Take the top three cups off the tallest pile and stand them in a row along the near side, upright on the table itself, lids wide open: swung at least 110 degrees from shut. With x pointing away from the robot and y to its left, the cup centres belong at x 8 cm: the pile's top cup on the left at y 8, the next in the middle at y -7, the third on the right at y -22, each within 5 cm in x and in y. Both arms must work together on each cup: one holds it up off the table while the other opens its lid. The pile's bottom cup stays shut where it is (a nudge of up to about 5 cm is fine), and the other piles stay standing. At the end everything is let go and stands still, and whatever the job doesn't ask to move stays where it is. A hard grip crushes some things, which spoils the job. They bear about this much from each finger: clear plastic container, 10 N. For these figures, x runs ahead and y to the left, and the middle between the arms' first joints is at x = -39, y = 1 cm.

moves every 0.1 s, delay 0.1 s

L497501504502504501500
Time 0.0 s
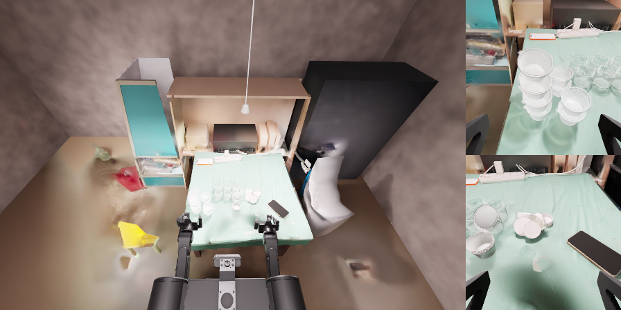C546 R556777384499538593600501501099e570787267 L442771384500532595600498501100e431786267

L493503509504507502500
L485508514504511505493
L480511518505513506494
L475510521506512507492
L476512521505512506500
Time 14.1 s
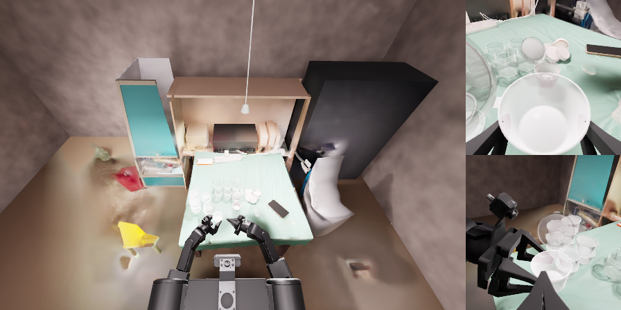C546 R496768375411510544544500590000e582780293 L482788385559529575580496439061e424784278

R500497498
R500497498
R500498499
hold
hold
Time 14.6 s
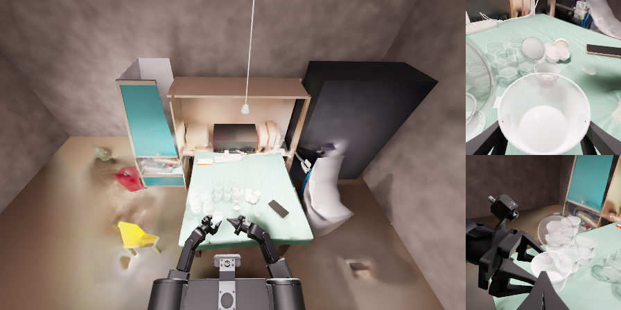C546 R497768375411509545545500589000e583780291 L482788385560529575579496439061e423784279

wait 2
R509501498500502501500 L501505501500504500500
R519502496501504502500 L502510501500508501500
R530506493501506502500 L501517504499512501500
R539509493501507500500 L498520506500514502500
R533508495501506499500 L498519506499510503500
R531507495502506500500 L499520504498510502500
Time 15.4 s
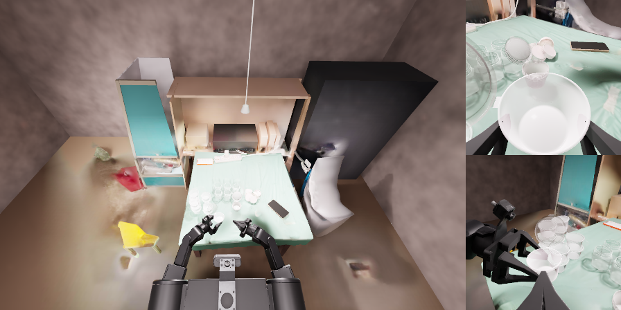C546 R510770372416504553554502584000e588780282 L483793386572528563566497425061e418781286

R533505494503507501500 L503519502499513501500
R533508494501506499500 L499518506499510502500
R534509494501506499500 L496520507499510503500
R535505495502507501500 L500523503499514503500
R529507495501505500500 L498522505498510504500
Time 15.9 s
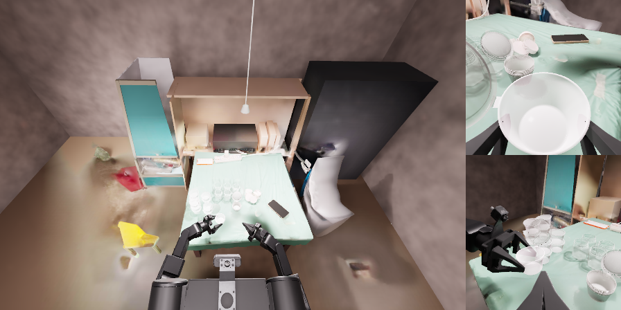C546 R525772370422499563563502578000e593778272 L486800387585527546548498412061e413775298

R523508495500504499500 L495522507499510504500
R521505498501504499500 L499524503500515503500
R515505498 L497530505498512504500
R508505499 L493530507498507504500
R502502501 L495529501498505503500
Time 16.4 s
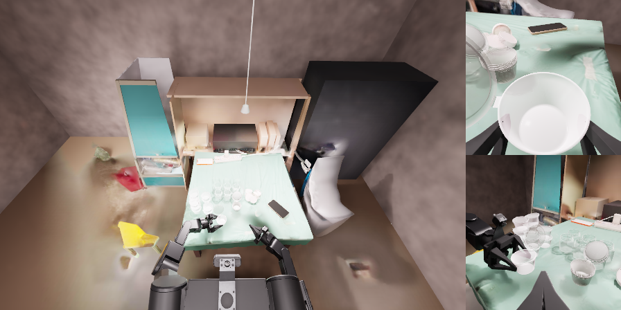C546 R531773369425498566566502575000e595777267 L486808389591527531532501405061e412769310

R502501501 L497523499497503503500
R502501501 L498516500498501502500
R502501501 L499511502
R502501501 L499512501
L501509500
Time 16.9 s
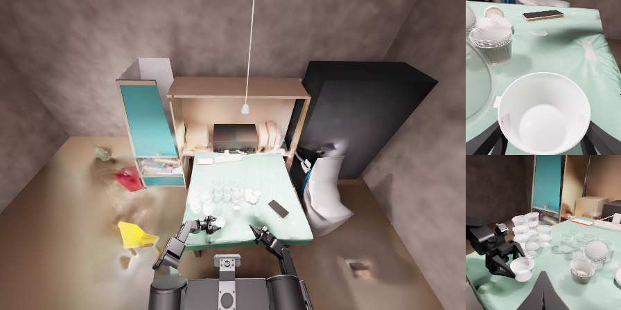C546 R531774369425499566566501575000e596776267 L484816388591530528530499405061e413767315

L503508500
L504508501
L504509500
L505506499500501501514
L505503497500501501511
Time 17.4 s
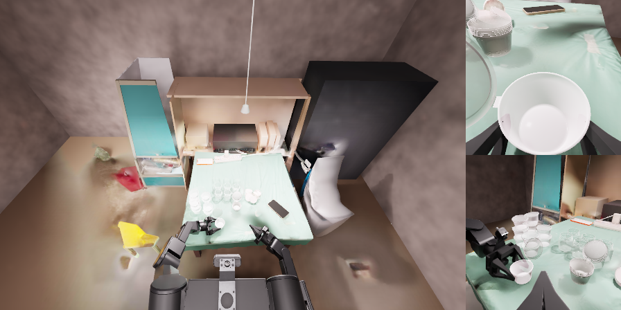C546 R531774369425499566566501575000e596776267 L483819388591530528530499405065e413767316

L505501498500501501506
L505500498
L505499499
L505499499
L505499499
L505499499
L505499499
L504499499
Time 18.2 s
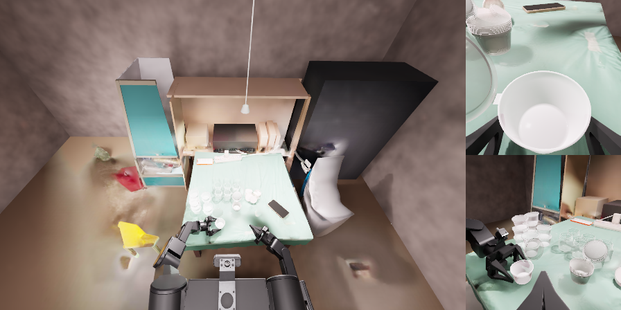C546 R531774369425499566566501575000e596776267 L484819388591531528530499405071e413767316

L502499499
hold
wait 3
L491500498
L481499495
L465496491500500500506
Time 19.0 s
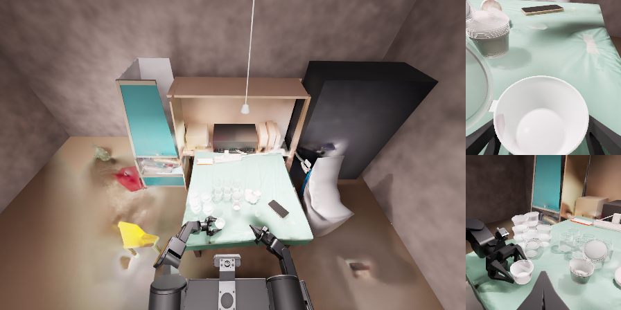C546 R531774369425499566566501575000e596776267 L485818387592529527529499404071e411766314

L449495487499499501506
L441490491500494502508
L447481496501489500506
L463476503503484499500
L474476508503479499500
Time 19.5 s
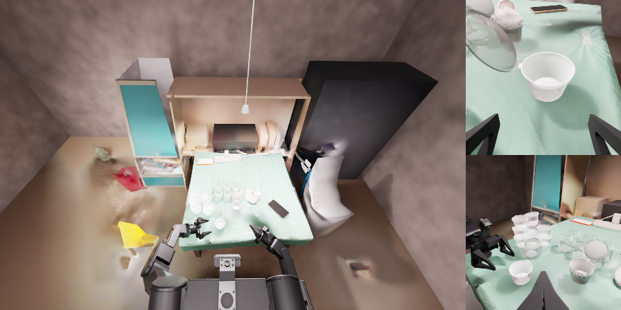C546 R531774369425499566566501575000e596776267 L464813383587531538540499408081e401766302

L479474508503477498500
L479473507504477498500
L479471508505478498500
L482470509504478498500
L485470509504477497500
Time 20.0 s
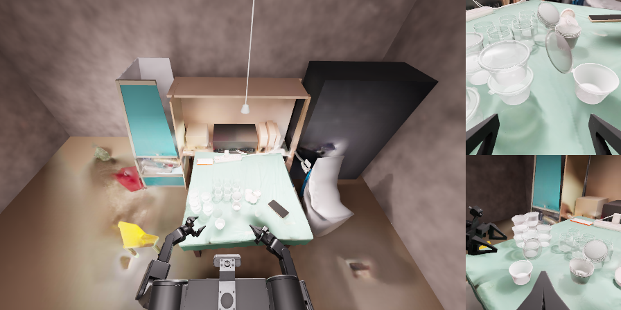C546 R531774369425499566566501575000e596776267 L452803388563530571574503433081e402773283

L486470508505477497500
L484472507504478497500
L483473508504478498500
L481474509504477499500
L482474508504477498500
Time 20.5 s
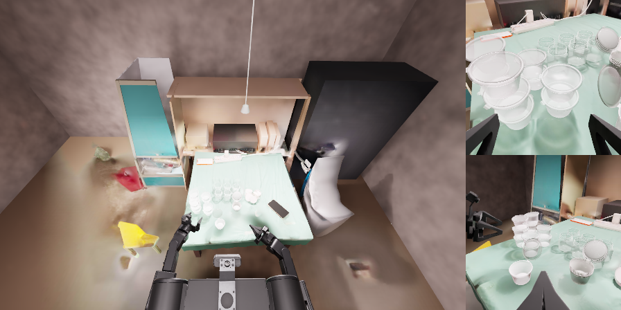C546 R531774369425499566566501575000e596776267 L443791393528525593595505470081e413780274

L484480511503479498500
L485485516503481498500
L491498520502489499500
L497505524501497499500
L494513516
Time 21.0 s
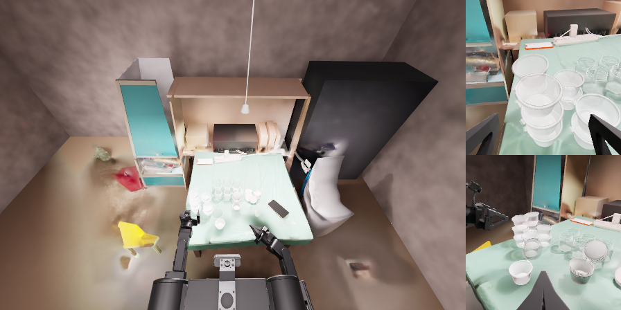C546 R531774369425499566566501575000e596776267 L438786401505519598600503494081e425785276

L495513506
L496507501
L496505500
L495505500
L496505500
L496504501
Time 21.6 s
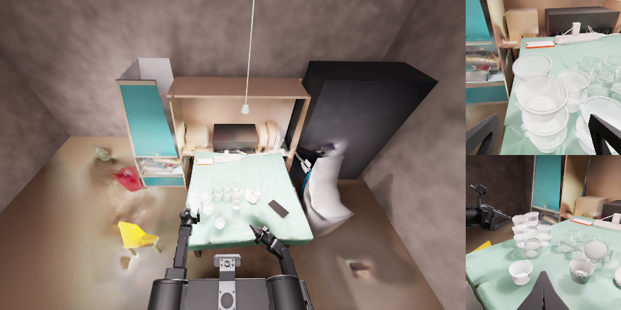C546 R531774369425499566566501575000e596776267 L437788402505521598600503494081e425785278

L498503500
hold
hold
hold
L499506510500499500496
L498512520
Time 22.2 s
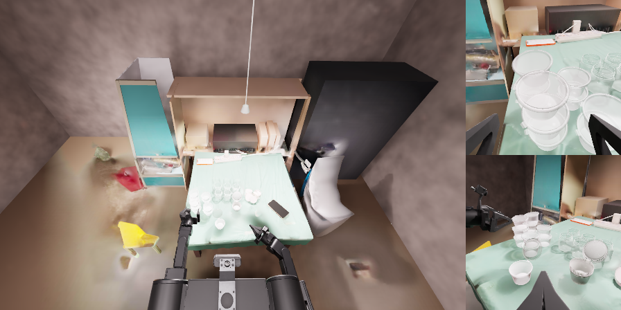C546 R531774369425499566566501575000e596776267 L436789404504521598600504495079e425784282

L499517528499499500495
L501519529
L505519523499500500495
L506518517498500499495
L506511509
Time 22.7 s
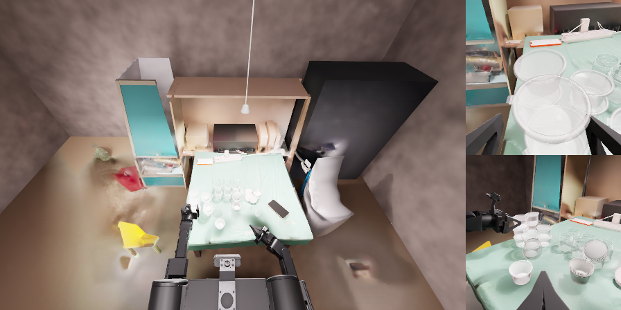C546 R531774369425499566566501575000e596776267 L435796414502521598600505497071e425783289

L505504504
L506499501
L506499501
L506499501
L506499501
L505499501
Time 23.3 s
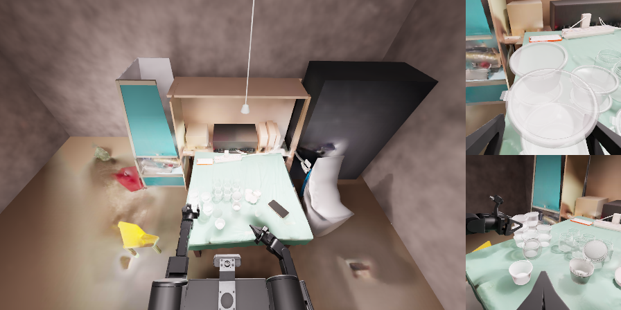C546 R531774369425499566566501575000e596776267 L435797415502522598600504497071e426783291

L502499501
hold
hold
hold
hold
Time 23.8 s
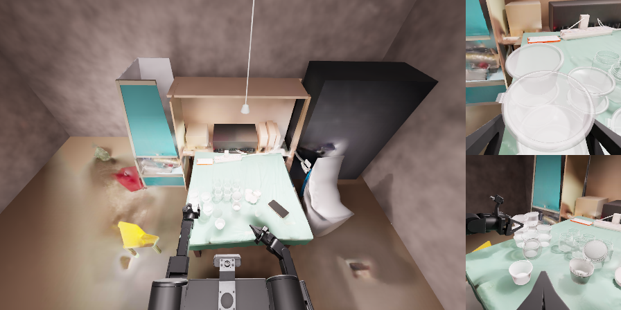C546 R531774369425499566566501575000e596776267 L436797415503521598600504496071e426782292

L501502504
L503504509
L503504508500500500495
L502503503500500500495
L500503499499500501495
L499502498499500501495
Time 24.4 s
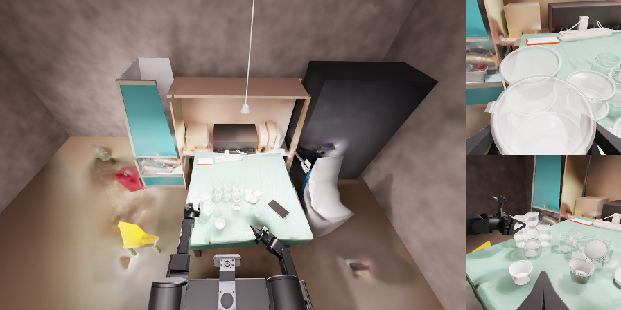C546 R531774369425499566566501575000e596776267 L437797418503521598600503496064e427782294

L499501499500500501495
L499501499500500501495
L499502499499500501495
L499501499500500500495
L499500499500500500509
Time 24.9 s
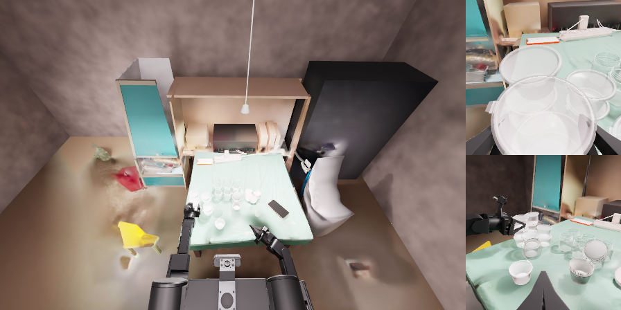C546 R531774369425499566566501575000e596776267 L437797418503521598600504496062e427782294

hold
hold
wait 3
L499493500
L499485500
L505471498501502500500
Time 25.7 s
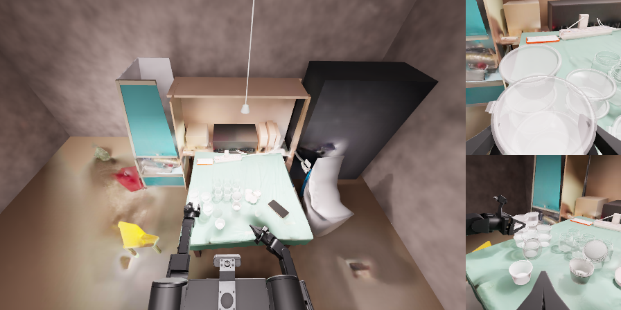C546 R531774369425499566566501575000e596776267 L437797418503523597600504496062e427782294

L511461496502503500500
L531466487502508499500
L550478478501513498500
L561492472499516498500
L565497471498517498500
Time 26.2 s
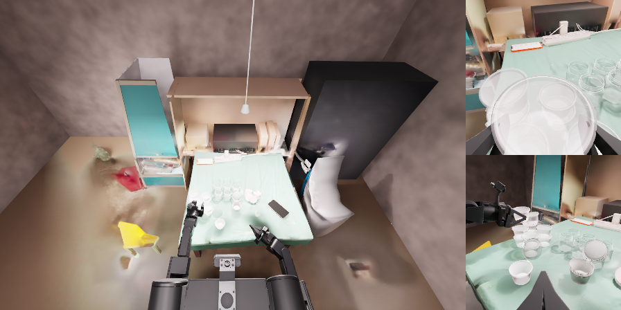C546 R531774369425499566566501575000e596776267 L452787411517525595598505481062e428783291

L567495473498517497500
L565493473499516497500
L565494473499516497500
L566495472498517497500
R496506504 L565495472498517497500
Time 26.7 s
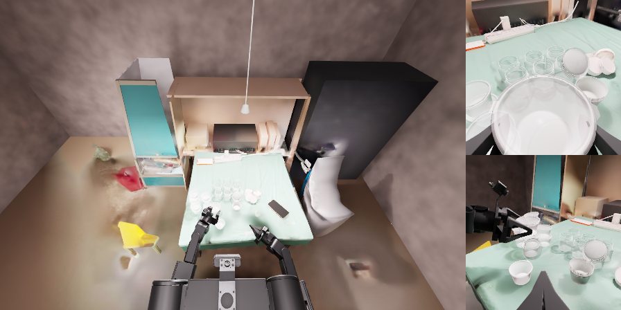C546 R531774369425499566566501575000e596777268 L483787399543529585589502454062e433785288

R492513509 L564494472498516497500
R486516516499499500500 L560496473498515497500
R479512520 L557496475498514497500
R477505519 L543496481498511497500
R480502515 L532496486498508497500
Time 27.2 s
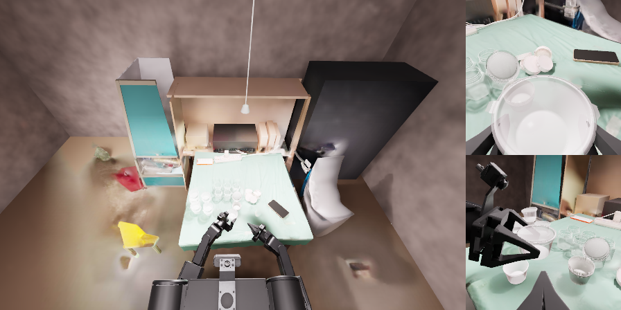C546 R526778375424500565565499576000e593778273 L511786388564531571575498433062e439786289

R488502509 L516498494499504498500
R493501504 L508498498e498499504
R495501502 L503499500e497499504
R495501501 L502499500
R495501501 L500499502
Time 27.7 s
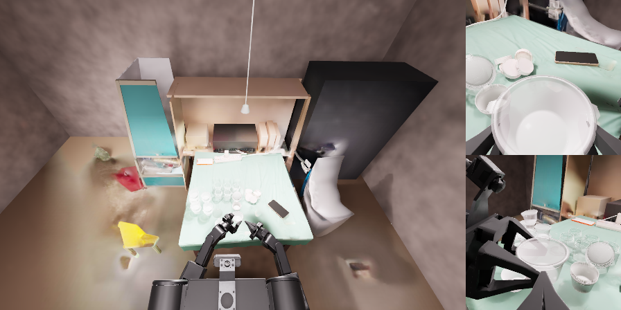C546 R525778376424499565565499576000e591779275 L515786386566531568572497431062e441786290

R494501501
R495501501
R497500501
hold
hold
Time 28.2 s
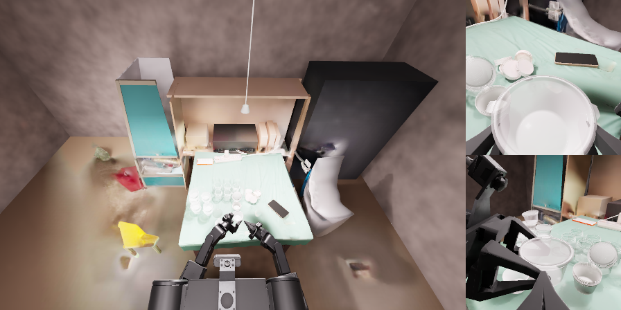C546 R523779377424499565565500576000e589780276 L515786386567530568572496431062e440786290

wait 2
R497503504
R494507508499501500500
R492505509
R492502506
R496499503
R499498501
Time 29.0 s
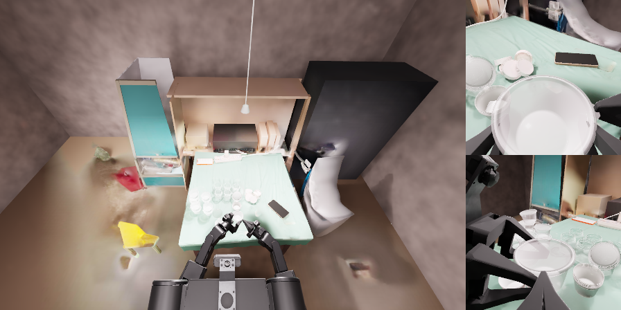C546 R520780380425500566566500575000e587781278 L515786386566530568572496431062e440786290

R499494500 Le493498504
R499490500 Le492498504
R499485500
R498480501
R497477502503500502500
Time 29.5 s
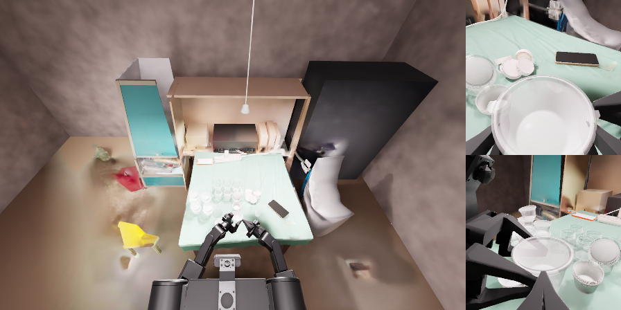C546 R520779380425503566566501575000e587781279 L514786387566531568572496431062e439785291

R497476502503500502500
R496477502502499502500
R495478503503499502500 L502499499
R495481502503499502500 L502499498
R496486501 L503499498
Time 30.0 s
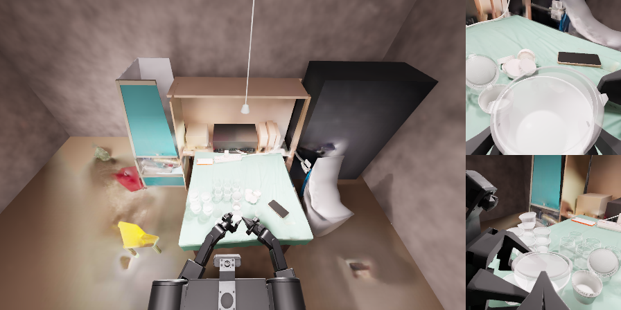C546 R519773382425502566566500575000e587781281 L514786387565531569573496432062e438785291

R501493497501498502500 L503499498e495498504
R505498494501497501500 L502500498e494498504
R506501494501497500500 L502499499
R507505496500497500500 L501498501
R507508497 L498498502
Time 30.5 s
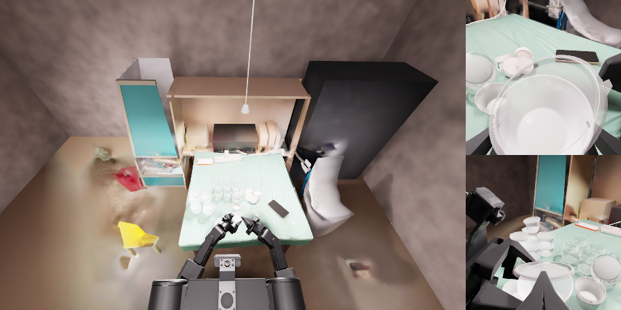C546 R519772380422499563563500578000e587780281 L514787386566531568572497431062e437785292

R508510498499498499500 L497499502
R506509497500497499500 L498499501
R507510498
R507509499499498499500
R506506499
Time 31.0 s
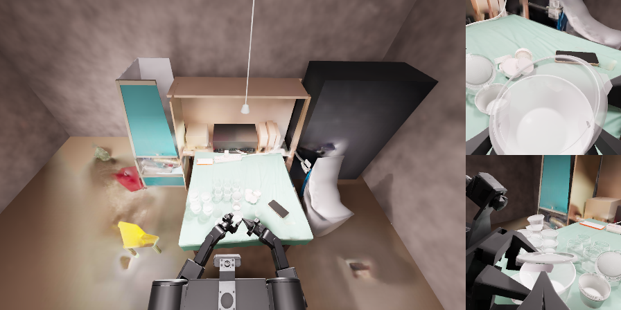C546 R519776379420499560560502580000e589779282 L514786386566531568572496431062e437785292

R506503500
R505500500
R504500499
R504500499
R504500499
R503500499
R502499499
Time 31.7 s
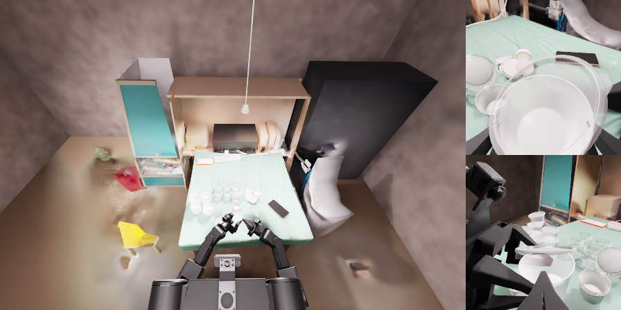C546 R521777379420500560560501580000e590779282 L514786386567531568572496431062e437785292

hold
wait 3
R496500504501498500500
R491500508501495500500
R487493516500492499500
R486486519499491498500
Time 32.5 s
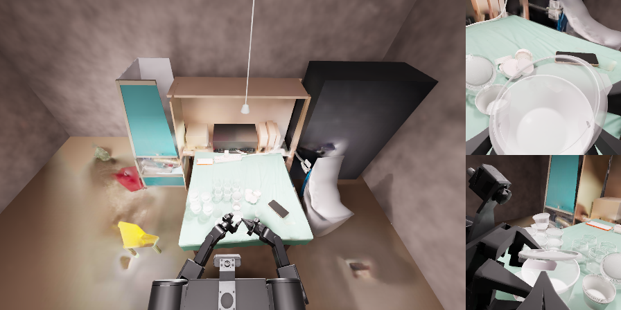C546 R517775381415500553553499585000e591777288 L514786386567531568572496431062e437785292

R484484523498490497500
R482487524498490496500
R481495525497493496500
R481499523497495496500
R479504519496497497500
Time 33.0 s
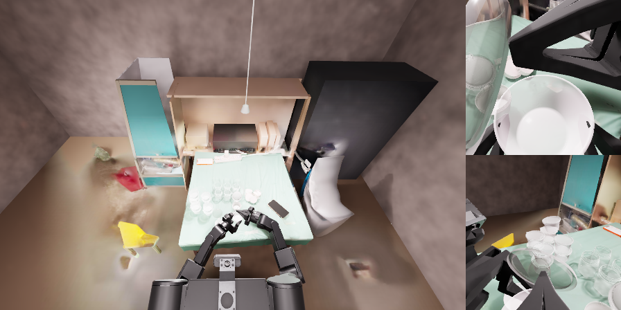C546 R509770392409510540540497592000e589772306 L514786386567531568572496431062e437785292

R477505517496499498500
R483503509
R490502503
R505500491500501502500
R515498481500502503500
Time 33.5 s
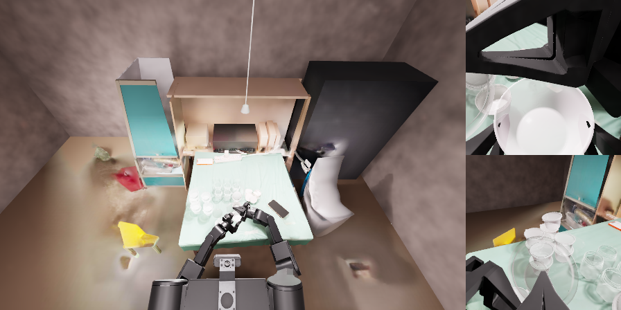C546 R506770394409511539539499592000e589772307 L514786386567531568572496431062e437785292

R527496468501503503500
R537495463501506502500
R539491461502508502500
R536486460503509502500
R530487465502508502500
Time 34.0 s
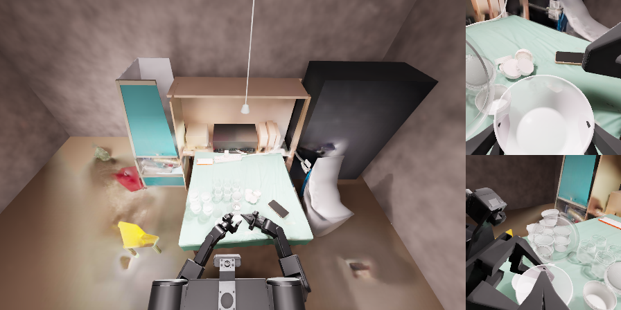C546 R523769378414508550550500587000e597773290 L514786386567531568572496431062e437785292

R524488471502507502500
R512491485502504502500 Le496498503
R504494493 Le496498503
R501497499
R501497500 L497502501
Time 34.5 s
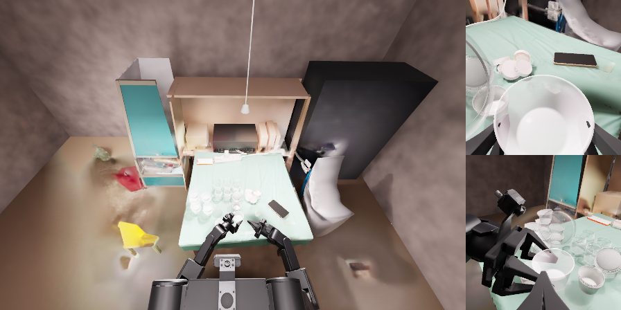C546 R527767373416508554554499584000e600773279 L515786386567530568572496431062e436785293

R501496500 L497502501
R501497500 L498501501
R500498500 L498501501
hold
hold
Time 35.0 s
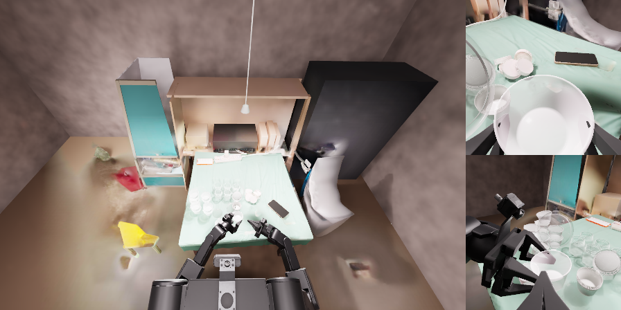C546 R528766373416507554554499584000e601773278 L515786386567531568572496431062e437785292

hold
R508503499500502501500 L501509502500495501500
R517506499500505501500 L501518503499490501500
R528514498500508501500 L506530499497487501500
R535518497500509501500 L512541495495485501500
R528516498499506499500 L514533493495491500500
R529518500498507499500 L513533494495491500500e520503493
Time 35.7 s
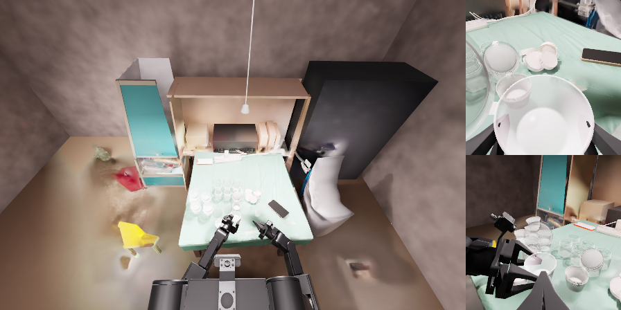C546 R539767372422499563563500578000e602773271 L512796390547532583587499451062e444786288

R533518500499508500500 L507536499497485501500e523502495
R526519499498506499500 L512531495496492501500
R519518499497504498500 L517533491495496500500
R513511500499503499500 L508531495497494501500
R514512500499503499500 L508535495496493501500e513499503
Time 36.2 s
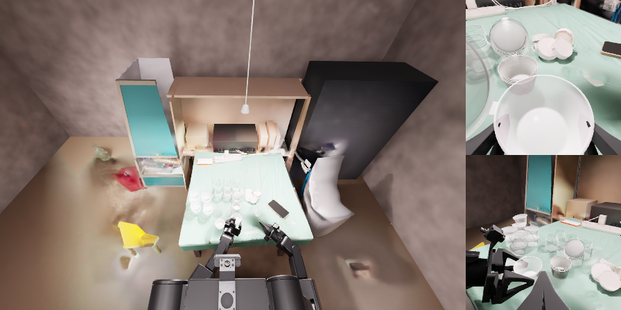C546 R548770372427497569569500573000e603772267 L513807391531533589594500467062e450787287

R512514499498503499500 L509527493496496500500e507499505
R508511499497502498500 L511523493497501501500
R505509499498501498500 L506516498
R503507500 L504516499
R503507500 L504515498e497498508
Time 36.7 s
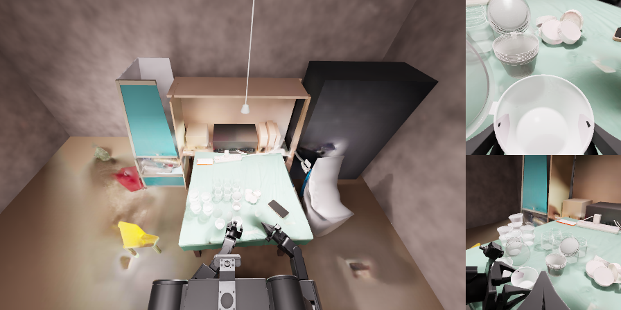C546 R549772372428497570570501572000e603772266 L514815390529534589595499470062e452787289

R503507500 L503513498e496498509
R503507500 L506509499
R503506500 L499514498
R502505500 L499514497
R501503499 L501510497497500500514
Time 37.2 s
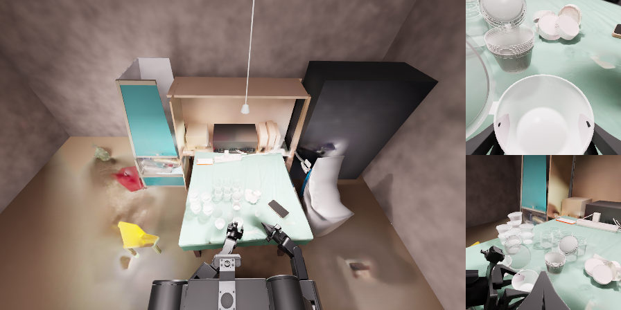C546 R550773372429499570570500571000e603772266 L516818390530534589595499469065e452786291

L503506497498500500509e496498507
L503505497e496498507
L504504497
L501506498
L500506498
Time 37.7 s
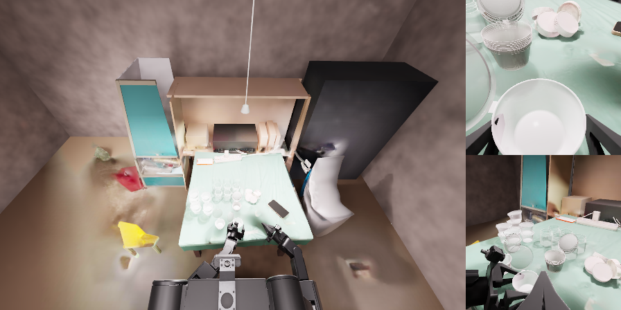C546 R550773372429499570570500571000e603772265 L516818390530535589595498469072e451786293

L500506498
L500505498
L501504498
L501503499
L501502499
hold
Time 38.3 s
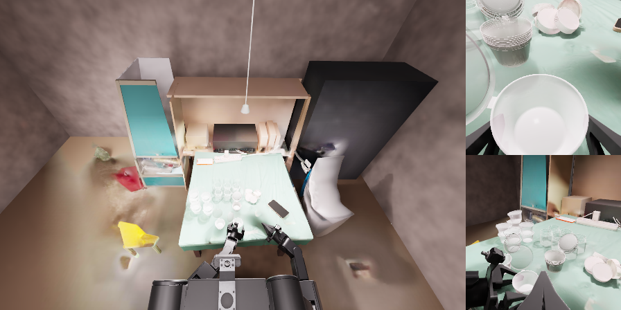C546 R550773372429499570570500571000e603772265 L516819389530536589595499469072e450786291

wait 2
L498499491
L495498482
L488492468501500499506
L484489458501500500506
L477476459502497500509
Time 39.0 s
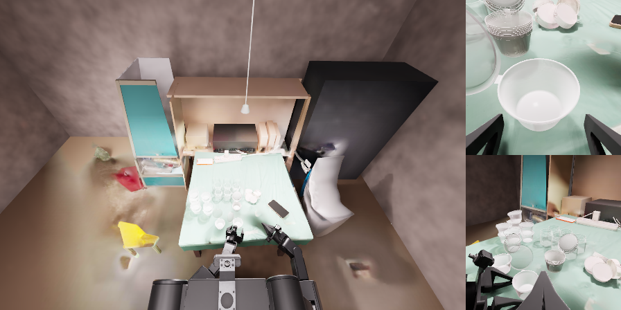C546 R550773372429499570570500571000e603772265 L513819379529537588595499469076e447787284

L473464464502493499506e476502463
L464451481505487498500e484501470
L458446492506483498500
L452450503505479497500
L448453509505477497500
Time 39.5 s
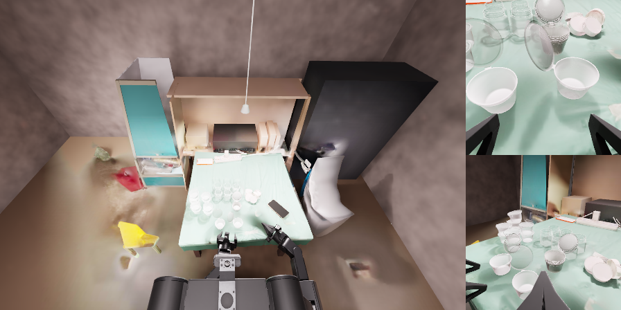C546 R550773372429499570570500571000e603772265 L494803369507535593600499493082e441788272

L446464519504476498500
L448472526504476497500
L451481536504477498500
L450487545504477499500
L450499547502477500500e510496546
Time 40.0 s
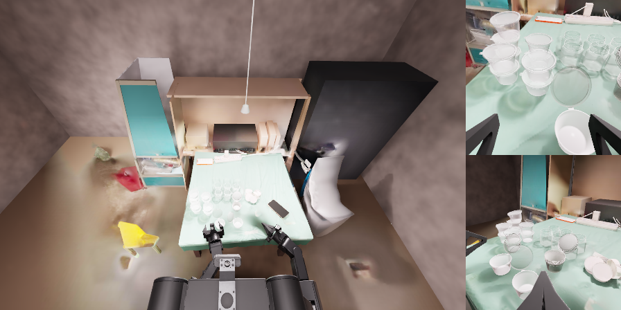C546 R550773372429499570570500571000e603772265 L467791382470530590594497533082e444788277

L452505546501478500500e508493550
L460510543500483501500
L465514538499486499500
L478520526498492499500
L486520519498497500500
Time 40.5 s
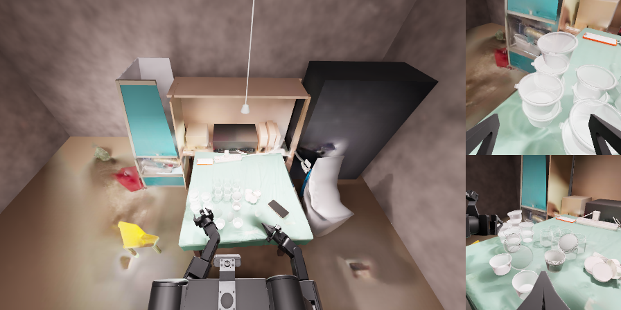C546 R550773372429499570570500571000e603772265 L446795402446528580582495557082e447785295

L494514508e495497510
L498507501e495498506
L501497502
L498496502
L497497501
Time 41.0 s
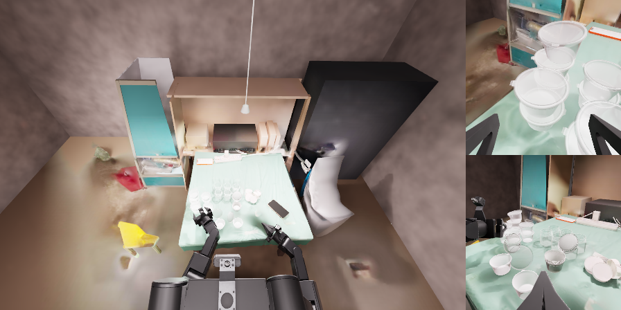C546 R550773372429499570570500571000e603772265 L447799403447530579582495557082e446784299

L497498501
L497498501
L498498501
hold
hold
